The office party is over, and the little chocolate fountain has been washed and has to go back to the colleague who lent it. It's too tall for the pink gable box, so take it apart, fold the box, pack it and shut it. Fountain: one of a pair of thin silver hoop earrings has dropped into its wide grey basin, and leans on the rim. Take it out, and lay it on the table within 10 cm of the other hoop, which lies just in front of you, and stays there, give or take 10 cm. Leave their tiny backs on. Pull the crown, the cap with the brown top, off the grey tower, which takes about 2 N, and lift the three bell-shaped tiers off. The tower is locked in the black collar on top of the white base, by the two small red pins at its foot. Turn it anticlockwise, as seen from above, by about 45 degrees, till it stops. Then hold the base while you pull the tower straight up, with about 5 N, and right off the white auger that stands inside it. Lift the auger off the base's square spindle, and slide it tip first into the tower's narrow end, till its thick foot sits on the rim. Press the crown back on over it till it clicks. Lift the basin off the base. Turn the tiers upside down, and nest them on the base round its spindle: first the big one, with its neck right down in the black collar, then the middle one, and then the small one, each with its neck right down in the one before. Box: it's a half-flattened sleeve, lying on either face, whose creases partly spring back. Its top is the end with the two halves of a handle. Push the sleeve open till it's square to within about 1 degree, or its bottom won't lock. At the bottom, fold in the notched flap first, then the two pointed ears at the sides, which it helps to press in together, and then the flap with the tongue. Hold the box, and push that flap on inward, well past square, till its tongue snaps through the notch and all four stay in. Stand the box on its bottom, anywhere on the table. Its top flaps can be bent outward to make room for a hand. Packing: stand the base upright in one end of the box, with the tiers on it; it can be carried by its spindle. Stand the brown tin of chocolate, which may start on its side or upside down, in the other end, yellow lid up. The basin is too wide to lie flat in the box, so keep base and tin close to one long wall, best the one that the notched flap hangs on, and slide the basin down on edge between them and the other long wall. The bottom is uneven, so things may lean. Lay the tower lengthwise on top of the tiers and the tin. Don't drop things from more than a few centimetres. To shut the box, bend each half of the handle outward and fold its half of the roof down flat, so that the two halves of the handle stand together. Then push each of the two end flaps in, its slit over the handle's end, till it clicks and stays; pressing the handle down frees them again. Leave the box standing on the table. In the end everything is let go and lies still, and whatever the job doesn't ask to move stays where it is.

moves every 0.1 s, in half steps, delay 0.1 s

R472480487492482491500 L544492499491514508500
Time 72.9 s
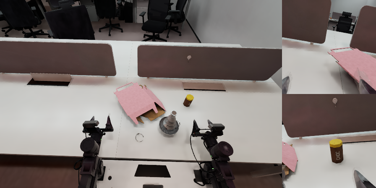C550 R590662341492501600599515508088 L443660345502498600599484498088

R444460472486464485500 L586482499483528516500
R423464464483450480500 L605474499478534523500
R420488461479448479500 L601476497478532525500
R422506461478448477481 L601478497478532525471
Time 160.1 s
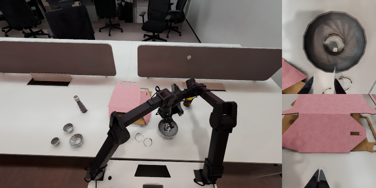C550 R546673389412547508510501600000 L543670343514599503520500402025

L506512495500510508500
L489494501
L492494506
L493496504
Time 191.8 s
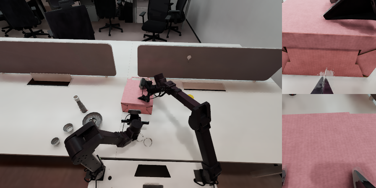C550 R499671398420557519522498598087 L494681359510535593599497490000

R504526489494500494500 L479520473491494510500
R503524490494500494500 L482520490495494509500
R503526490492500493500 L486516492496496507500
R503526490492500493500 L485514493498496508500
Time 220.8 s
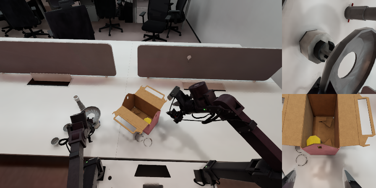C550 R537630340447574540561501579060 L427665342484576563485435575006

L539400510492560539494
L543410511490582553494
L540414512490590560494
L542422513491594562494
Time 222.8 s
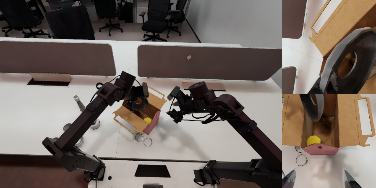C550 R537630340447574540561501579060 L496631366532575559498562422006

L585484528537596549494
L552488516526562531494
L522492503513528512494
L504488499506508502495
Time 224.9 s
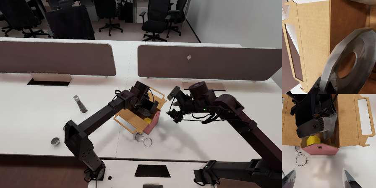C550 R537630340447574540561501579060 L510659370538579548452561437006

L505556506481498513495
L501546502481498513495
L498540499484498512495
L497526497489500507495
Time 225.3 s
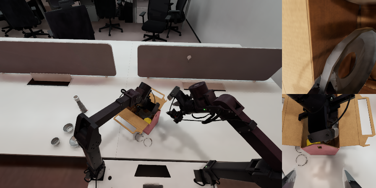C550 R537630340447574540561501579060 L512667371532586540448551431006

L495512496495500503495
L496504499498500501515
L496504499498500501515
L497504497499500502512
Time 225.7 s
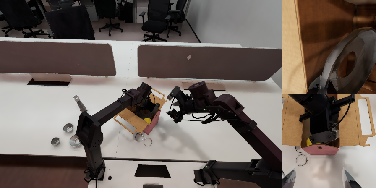C550 R537630340447574540561501579060 L511668371531587538448549430018

hold
hold
hold
hold
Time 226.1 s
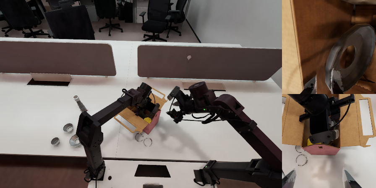C550 R537630340447574540561501579060 L511669371531587538447549430019

L489476488
L481452480498498499500
L460424475495480496500
L446414473492462493500
L419406477487436488500
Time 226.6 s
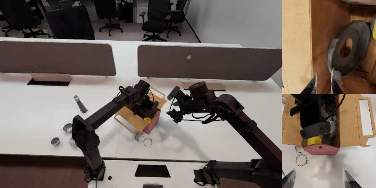C550 R537630340447574540561501579060 L506656367529587540456550425019

L404402479482420482500
L381428493481406480500
L366456501482398478500
L357498515484400478500
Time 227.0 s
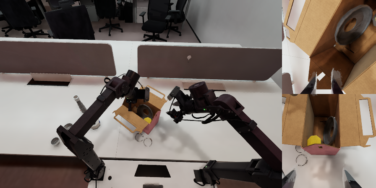C550 R537630340447574540561501579060 L485641367517588545508545411019

L359520524488404478500
L364540509491406476540
L368548495496404474540
L383552460500406473540
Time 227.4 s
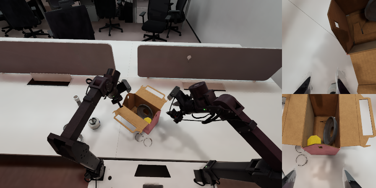C550 R537630340447574540561501579060 L455648367499590545570533436057

L394556436503406476537
L403558420503408476525
L404558418505408476511
L404560416506412479500
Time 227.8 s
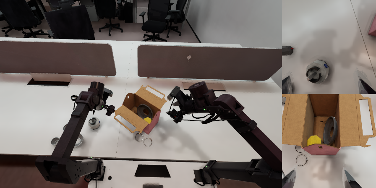C550 R537630340447574540561501579060 L439658353489590542595522479087

L404560416506416481500
L406560417508422481500
L409560416509426484500
L409562414509428484500
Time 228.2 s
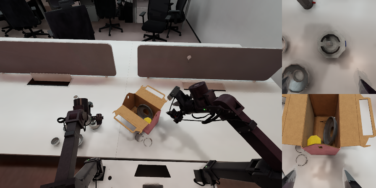C550 R537630340447574540561501579060 L418671333476590536592510537087

L409562416509430484500
L425580431508444488500
L440598448507456490500
L468564476506478495500
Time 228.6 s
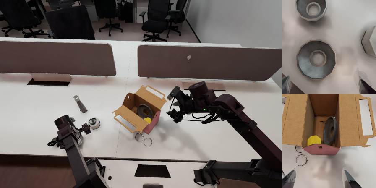C550 R537630340447574540561501579060 L405686320472591529574502567087

L486520498504494499500
L495498509
hold
hold
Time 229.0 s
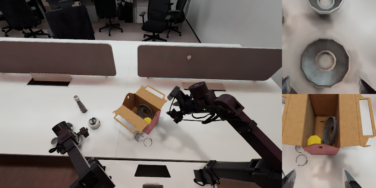C550 R537630340447574540561501579060 L404688320471591530572500569087

hold
L498522501
L498542501500502500500
L494550505
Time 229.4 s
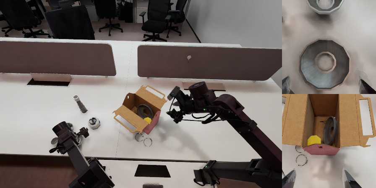C550 R537630340447574540561501579060 L403692320472591530573500569087

L488542513502504501500
L479524521
L478510525
L484502518
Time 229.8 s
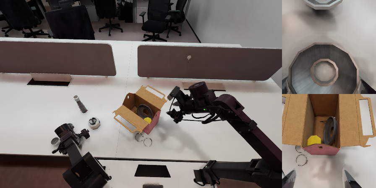C550 R537630340447574540561501579060 L400698323472591531574500568087

L493498510
L499500502500500500484
L500500500500498500484
L500500500500498500490
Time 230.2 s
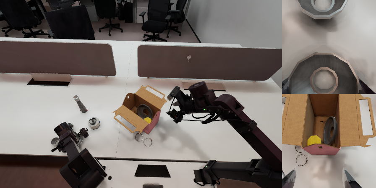C550 R537630340447574540561501579060 L400698324472591531574500568082

L500500500500500500491
L500500500500500500491
hold
L501474502
L505448506499504502490
L515420519499516502490
L529412528496526499490
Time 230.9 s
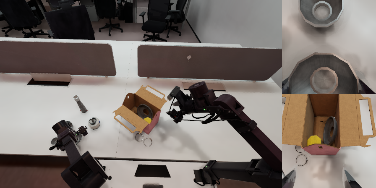C550 R537630340447574540561501579060 L400689326471590533576500565082

L539412537497532497490
L546416541497534497490
L558442557497536497490
L566466570497534497490
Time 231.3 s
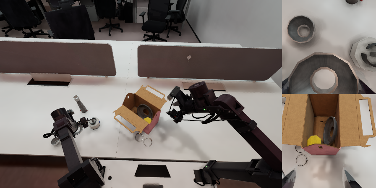C550 R537630340447574540561501579060 L410672338481590539590500544082

L568484577497532497490
L565488581498530499490
L546508562498520499490
L525528541500512500490
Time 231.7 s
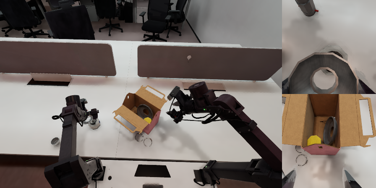C550 R537630340447574540561501579060 L421671351490591540596499527082

L507538517
L502540507
L499538504
L497538503
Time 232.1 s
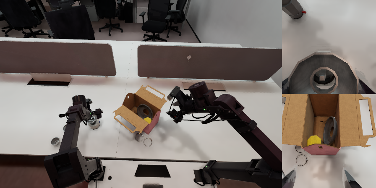C550 R537630340447574540561501579060 L422679353491591540597499525082

L498524501
L498508501
hold
hold
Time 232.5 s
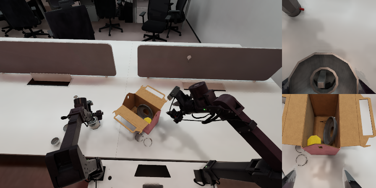C550 R537630340447574540561501579060 L422681353490591541597499525082

hold
L496500499
L493502496
L495502496
hold
L498504499
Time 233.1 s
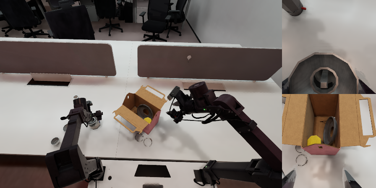C550 R537630340447574540561501579060 L421682353490591540597500525082

L498510499
L498514499
L498514499
L499512498
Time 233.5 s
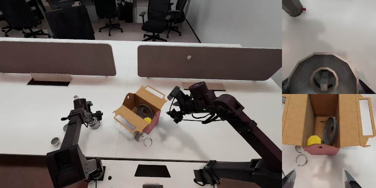C550 R537630340447574540561501579060 L421683353490590541597500525082

L499506498
L499504498
L499504498
L499504498
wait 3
L501502498499500502514
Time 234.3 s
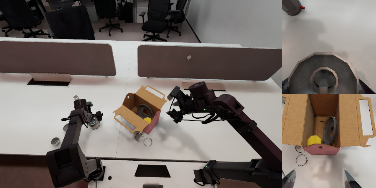C550 R537630340447574540561501579060 L421684353490591541597499525082

L501500498499500502507
L501500498500500500505
hold
L502478501
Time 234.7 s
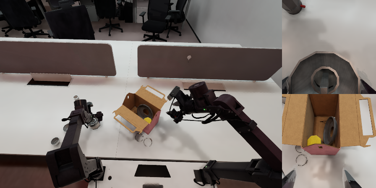C550 R537630340447574540561501579060 L421684353489591540597500525087

L502458501
L473448494500490500500
L447452482500480500500
L412480467498468499500
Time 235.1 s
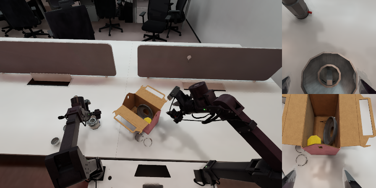C550 R537630340447574540561501579060 L413676351485591540594500534087

L391502460498460499500
L379516457500456500500
L378514463502456501500
L397538475504460501500
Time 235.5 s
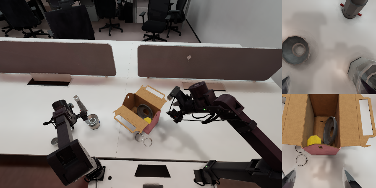C550 R537630340447574540561501579060 L394679342476591533582501558087

L420564482504464501500
L456548493504480501500
L479514502505492504500
L491496508505498504500
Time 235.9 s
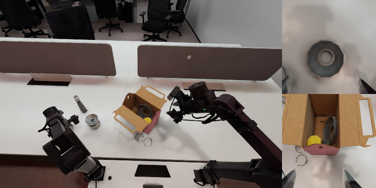C550 R537630340447574540561501579060 L384687340471591529573501569087

L497498503
hold
hold
hold
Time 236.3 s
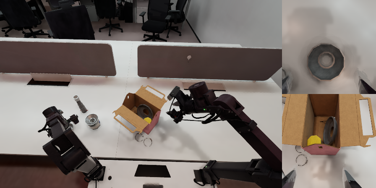C550 R537630340447574540561501579060 L383687340471591530572501569087

hold
hold
L499522502
L499542504
L493550508
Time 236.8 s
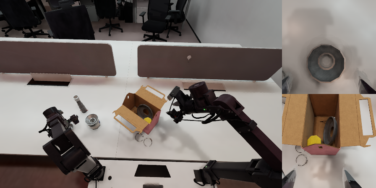C550 R537630340447574540561501579060 L383692340471591530572500569087

L489542515
L480524523
L477512527
L483502520
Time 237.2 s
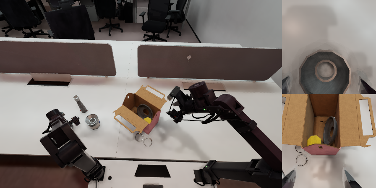C550 R537630340447574540561501579060 L380696343471591530572500569087

L493500510
L501500504500502500467
L501500502500502500467
L501500502500502500478
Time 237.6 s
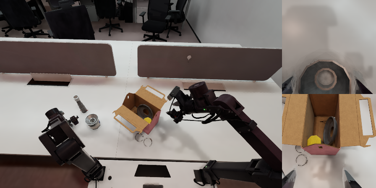C550 R537630340447574540561501579060 L380696344470591530572500569064

L499500502500500500491
L499500502500500500491
L499500502500500500491
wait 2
L502476501500502500490
L506454502
L526428504500514500490
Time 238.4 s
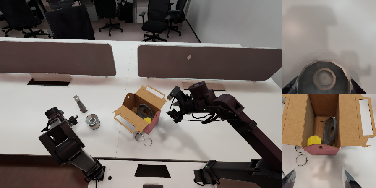C550 R537630340447574540561501579060 L380692345470590531572500569064

L544418505498522499490
L559416505497530497490
L563418505497530497490
L579436507497532497490
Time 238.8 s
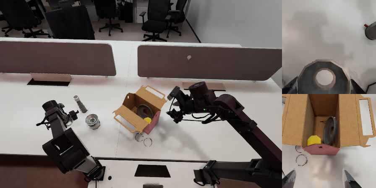C550 R537630340447574540561501579060 L390674348476590537584500555064

L589452508497532497490
L601474512497532497490
L602486514498530499490
L602494514498526499490
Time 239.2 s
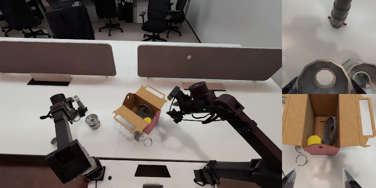C550 R537630340447574540561501579060 L406669351484590540593500537064

L601496512498524499490
L569516506498516499490
L536534498498508499490
L509542497
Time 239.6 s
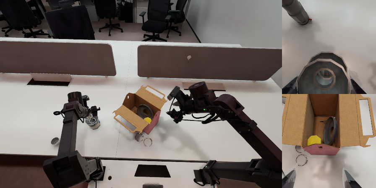C550 R537630340447574540561501579060 L421672353491591541597499524064

L501536502
L497534503
L496536501
L496524501
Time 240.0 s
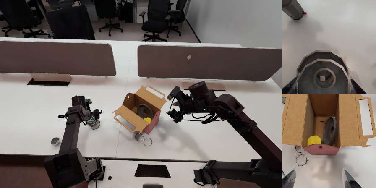C550 R537630340447574540561501579060 L422679353491591541597499524064

L498510501
hold
hold
L497502497
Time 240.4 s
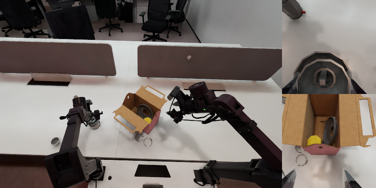C550 R537630340447574540561501579060 L421680353490590541597499524064

L497502497
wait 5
L496500499
hold
hold
L500504500
